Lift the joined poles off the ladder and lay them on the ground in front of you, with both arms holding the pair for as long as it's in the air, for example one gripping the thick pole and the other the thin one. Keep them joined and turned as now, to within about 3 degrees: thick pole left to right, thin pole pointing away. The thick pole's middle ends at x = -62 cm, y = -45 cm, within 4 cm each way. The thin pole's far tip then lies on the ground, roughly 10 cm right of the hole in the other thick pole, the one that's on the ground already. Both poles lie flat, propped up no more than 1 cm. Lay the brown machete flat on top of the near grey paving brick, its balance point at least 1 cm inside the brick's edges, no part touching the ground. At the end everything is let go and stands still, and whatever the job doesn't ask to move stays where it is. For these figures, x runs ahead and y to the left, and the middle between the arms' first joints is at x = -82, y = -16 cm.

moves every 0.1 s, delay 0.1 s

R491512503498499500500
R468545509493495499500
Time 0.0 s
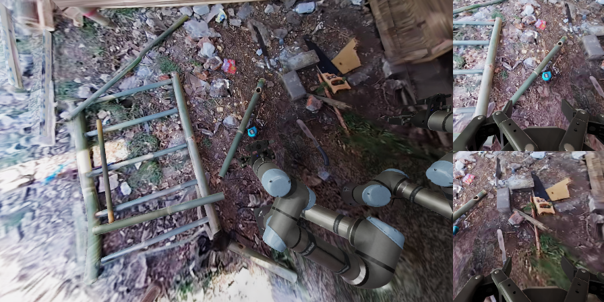C579 R693704333488588546597499525088 L526705289489588546596497528087

R438594511486491497500
R442589510487491497500
R423630500481488494500
R441603496485491495500
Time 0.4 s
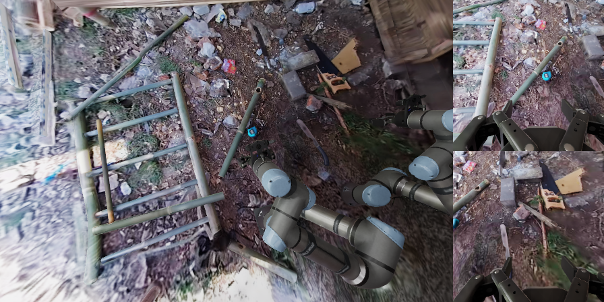C579 R683720336488592538595500531088 L526705289489588546596497528087

R431639478480488493500
R449609478484490494500
R447638459480488492500
R463606464484491493500
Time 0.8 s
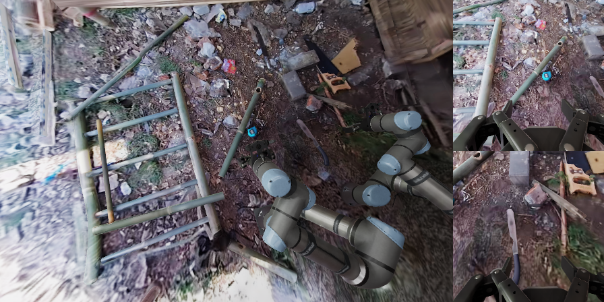C579 R667749333490597523592501539088 L526705289489588546596497528087

R467623448482490491500
R479591458487492493500
R486595450486492492500
R493578455488493493500
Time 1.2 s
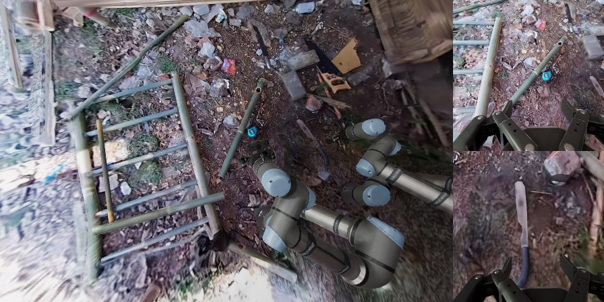C579 R659776323495599509589501546088 L526705289489588546596497528087

R496557465491495494500
R499537476494497496500
R500520487497498498500
R500510493
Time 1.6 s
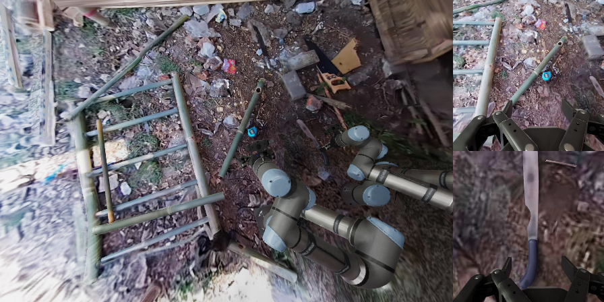C579 R657791314499600501586500550088 L526705289489588546596497528087

R500505497
R500502498
hold
hold
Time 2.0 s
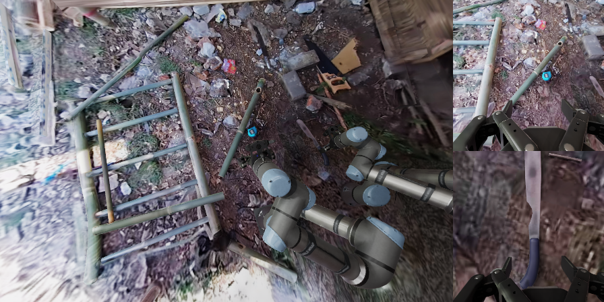C579 R657793313500600500586500551088 L526705289489588546596497528087

hold
R500506500500500500471
R500512500500500500471
R500518501500500500471
R500520501
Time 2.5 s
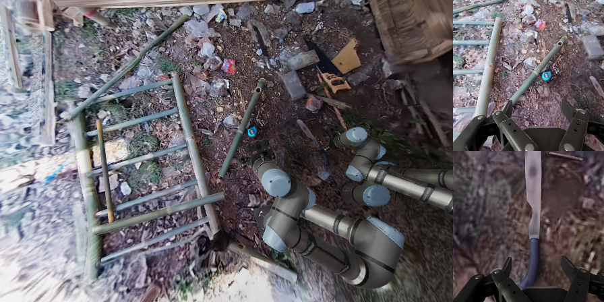C579 R657794313500600500586500551084 L526705289489588546596497528087

R500522501500500500479
R501523501500500500493
R501524501
R501524501
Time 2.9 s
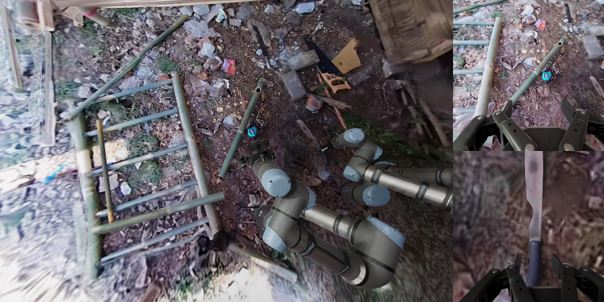C579 R657799313500600500586500551059 L526705289489588546596497528087

R501524501
R501524501
R500520500
R500515500500500500460
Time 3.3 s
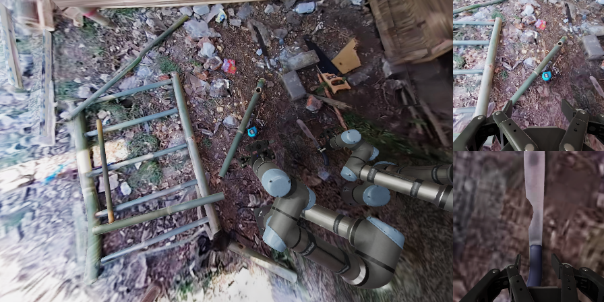C579 R657805313500600500586500551058 L526705289489588546596497528087

R500509500500500500460
R500505500500500500460
R500503500
R500501500500500500460
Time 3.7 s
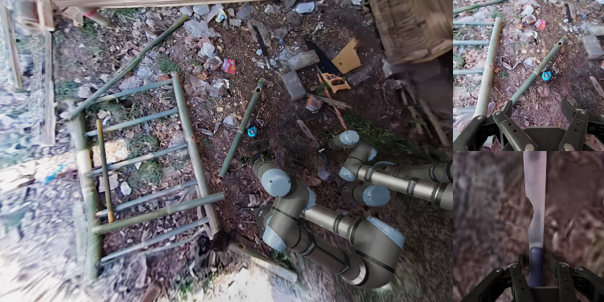C579 R657807313500600500586500551043 L526705289489588546596497528087

R500501500500500499464
R500501500500500499474
R500501500500500499474
R500500500500500500474
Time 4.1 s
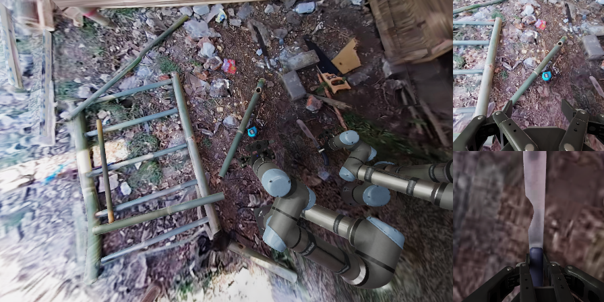C579 R657807313500600500586500551027 L526705289489588546596497528087

hold
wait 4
R500494500
R500488500
R500482500
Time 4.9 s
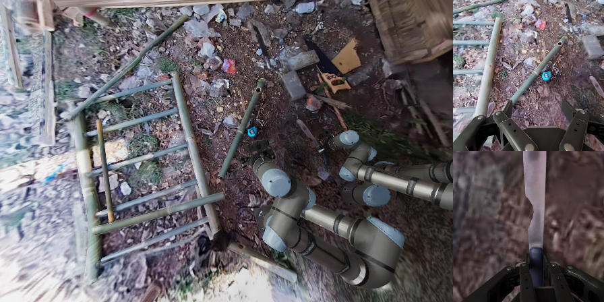C579 R657807313500600500586500551027 L526705289489588546596497528087

R500481500
R500479500
R500478500
R499476501
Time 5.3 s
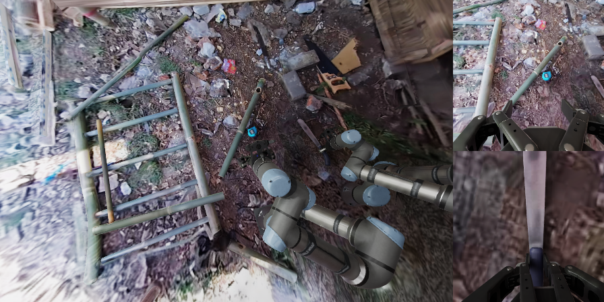C579 R658803313500600500586500551027 L526705289489588546596497528087

R499475501
R499474501
R499475500
R500475500
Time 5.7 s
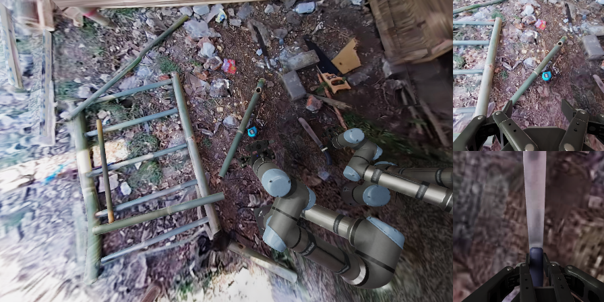C579 R657798313500600500586500551027 L526705289489588546596497528087

R500475500
R500474500
R499474500
R499474501
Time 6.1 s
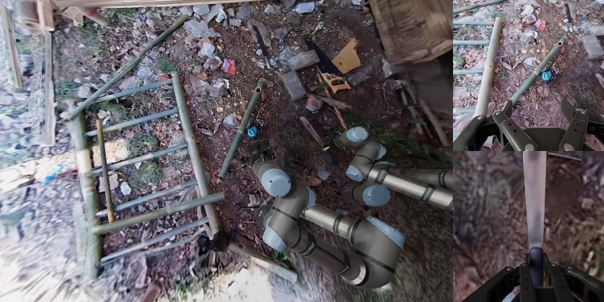C579 R658792313500600500586500551027 L526705289489588546596497528087

R499473501
R499478501
R500484500
R500490500
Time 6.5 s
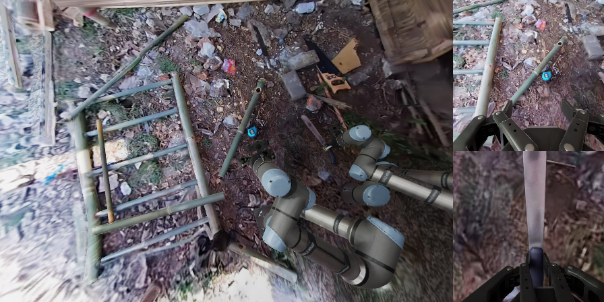C579 R657787313500600500586500551027 L526705289489588546596497528087

R500494500
R500496500
R500497500
R500498500
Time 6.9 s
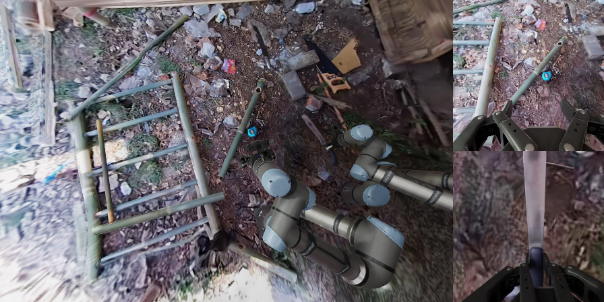C579 R658785313500600500586500551027 L526705289489588546596497528087

R499498501
R499498501
R499498501
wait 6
R499499502
R494495507
R486489516500501499490
R476482527
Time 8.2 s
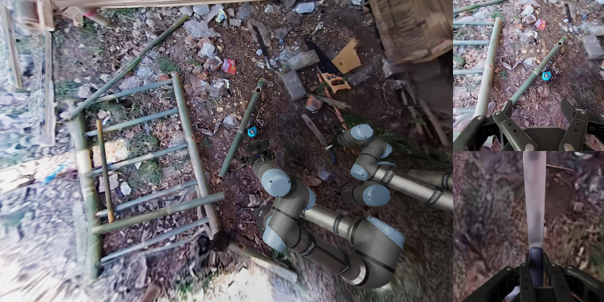C579 R657784314500600500586500551027 L526705289489588546596497528087

R466476540
R457470553500502500490
R449467566
R444466578500503500490
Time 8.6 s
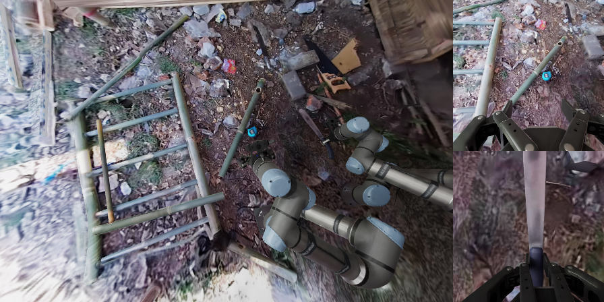C579 R649778322500600500587500550027 L526705289489588546596497528087

R440466590500503500490
R438469600500503500490
R438474608500503500490
R440481615499503500490
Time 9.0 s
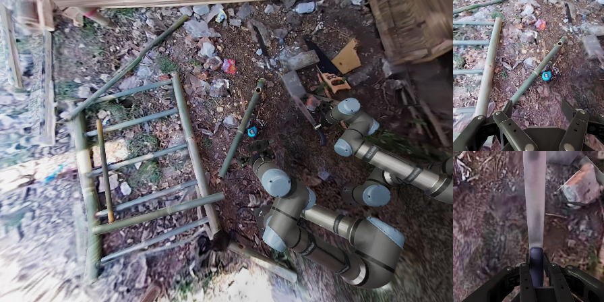C579 R635770343500600500588500548027 L526705289489588546596497528087

R455488590
R459494593499503500490
R463500596
R465506605500503500490
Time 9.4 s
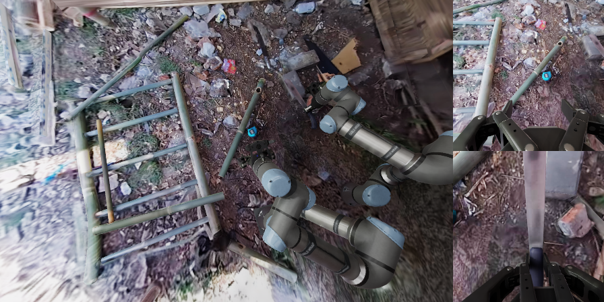C579 R623766367500600500589500546027 L526705289489588546596497528087

R468513612500503500490
R474519613500503500490
R481525609500503500490
R488530602500503500490
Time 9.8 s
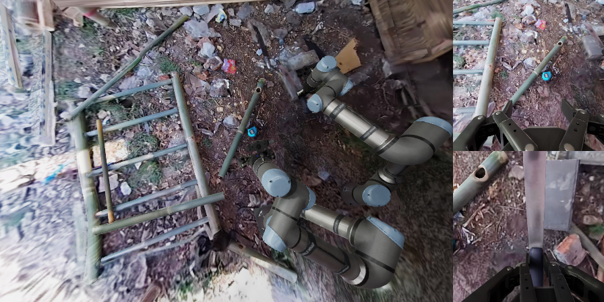C579 R614768393500600500590500544027 L526705289489588546596497528087

R495533593500503500490
R500534583
R504533571
R506531559500502500490
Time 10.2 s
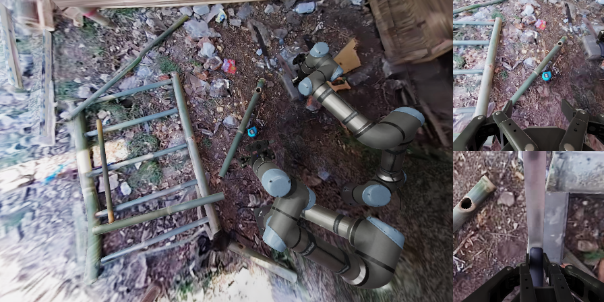C579 R612774416500600500591500541027 L526705289489588546596497528087

R506526546
R505520533
R504514521
R502509512
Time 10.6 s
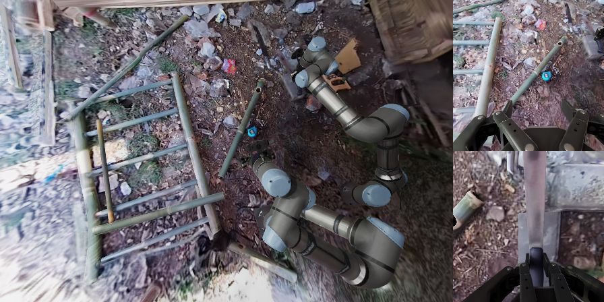C579 R613780428500600500592500540027 L526705289489588546596497528087

R501506506
R501504502
R500503501
R500502500
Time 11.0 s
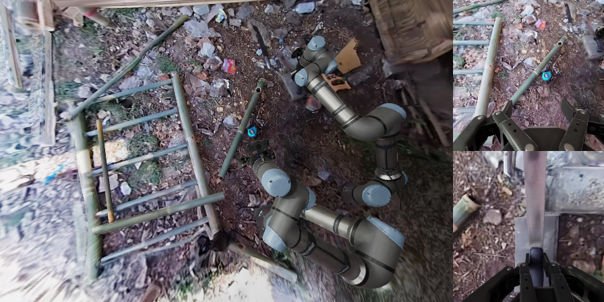C579 R614782430500600500592500540027 L526705289489588546596497528087

R500502500
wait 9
R501504501
R502509502
R502512502
R502515502
R502514502
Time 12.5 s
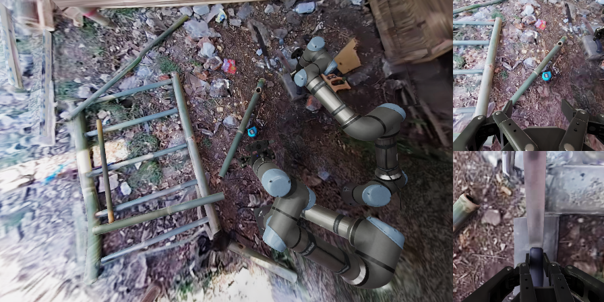C579 R614784431500600500592500540027 L526705289489588546596497528087

R501514501
R501512501
R501510500
R501507500500501500524
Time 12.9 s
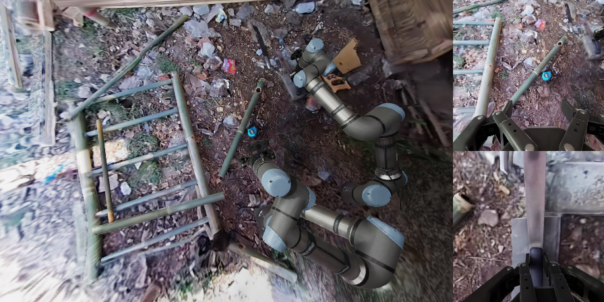C579 R614787431500600500592500540027 L526705289489588546596497528087

R500505500500501500524
R500503500500501500524
R500502500500501500524
R500501499500501500524
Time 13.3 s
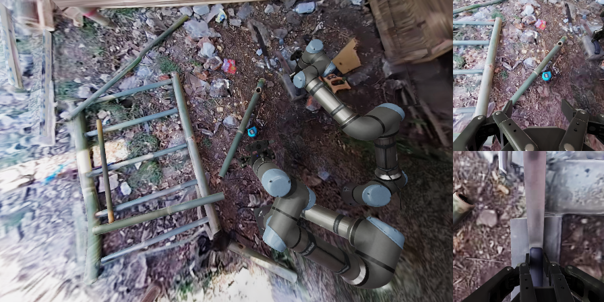C579 R614788431500600500592500540034 L526705289489588546596497528087

R500501499499500500509
hold
hold
hold
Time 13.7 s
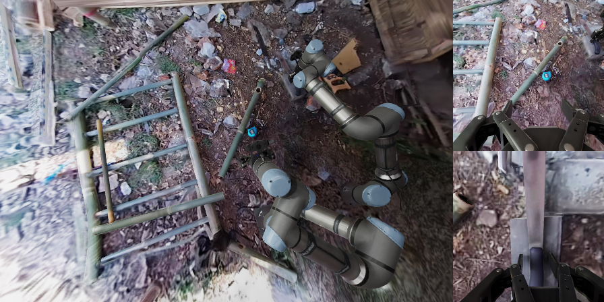C579 R614788431500600500592500539051 L526705289489588546596497528087

hold
hold
hold
hold
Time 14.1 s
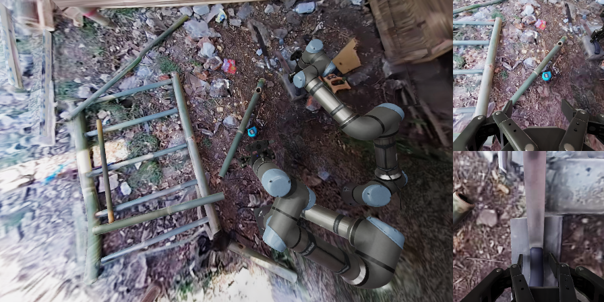C579 R614788431500600499592500540051 L526705289489588546596497528087

R500494500501500500527
R500488500501500500527
R500482500501500500527
R500480500501500500527
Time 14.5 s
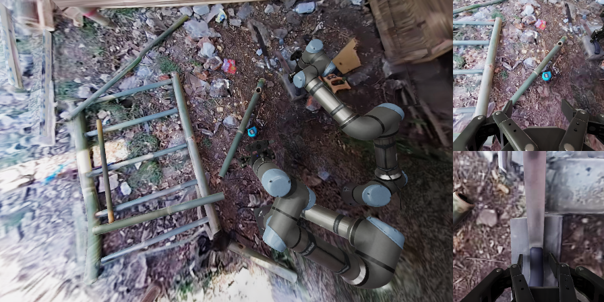C579 R614788431500600499592500540055 L526705289489588546596497528087

R500476500501500500520
R500475500500500500505
R499473500
R499472500
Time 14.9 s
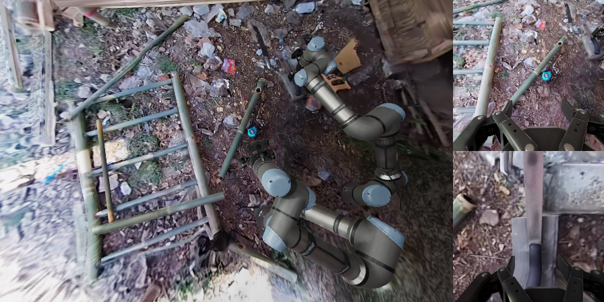C579 R614784431500600500592500540078 L526705289489588546596497528087

R499472500
R499474500
R500480500
R500486500
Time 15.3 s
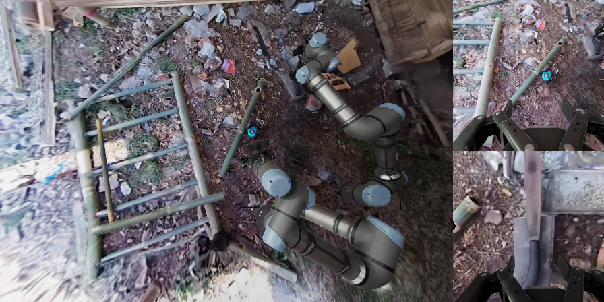C579 R614778431500600499592500540078 L526705289489588546596497528087

R500491500
R500494500
R500496500
R499497500
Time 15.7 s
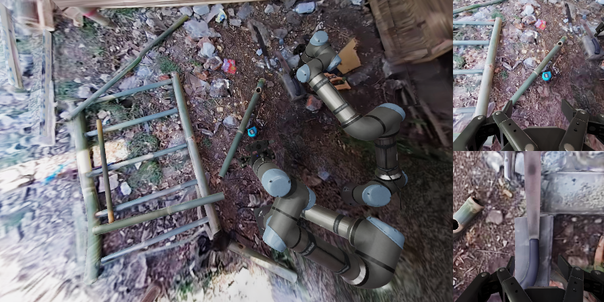C579 R614776431500600499592500540078 L526705289489588546596497528087

R499497500
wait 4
L497499501
L489495503
L476489507
L459482512
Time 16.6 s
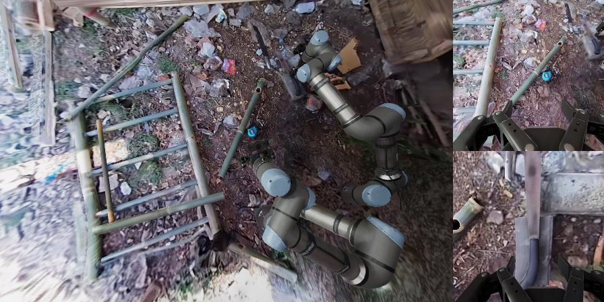C579 R614775431500600499592500540078 L525705289489588546596497528087

L440475516501501500500
L419471520
L398469521502502500500
L377470520502502500500
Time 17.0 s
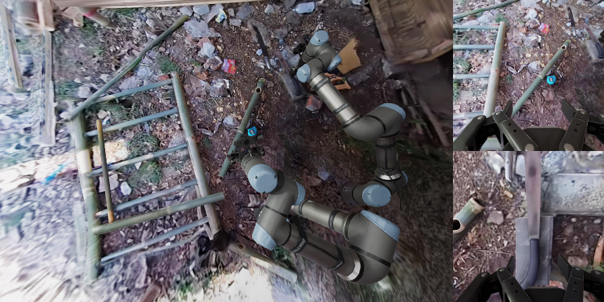C579 R614775431500600500592500540078 L512699293489588547596497527087

L400477515
L385481511502502500500
L369487506503502500500
L392491503
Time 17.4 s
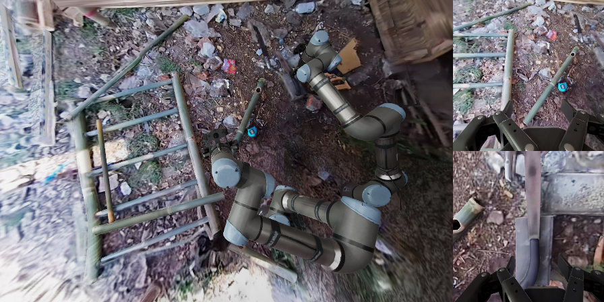C579 R614775431500600500592500540078 L486693297490587548597497526087

L371497497503501500500
L352506489503501501500
L378507489
L358517478503501501500
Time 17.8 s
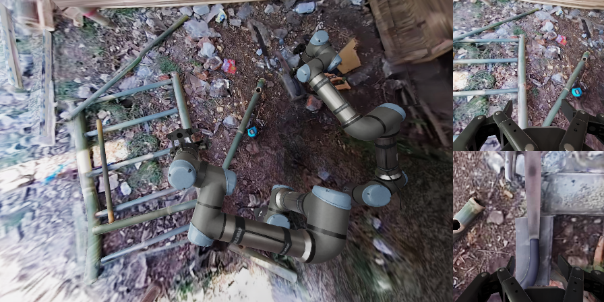C579 R614775431500600500592500540078 L455691297490586551597497525087

L395516481
L373526469504501501500
L403522475503500501500
L379535461504500502500
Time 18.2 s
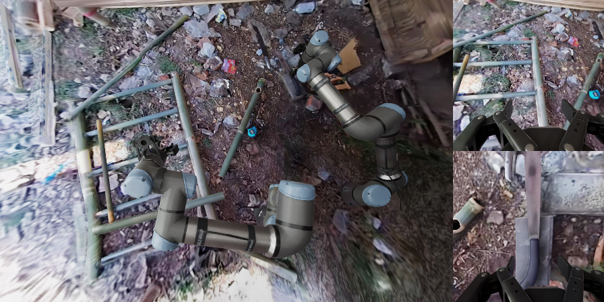C579 R614775431500600500592500540078 L426695292490584553597497524087

L407529468503500502500
L384544452504500502500
L411536461503500502500
L390552444504500502500
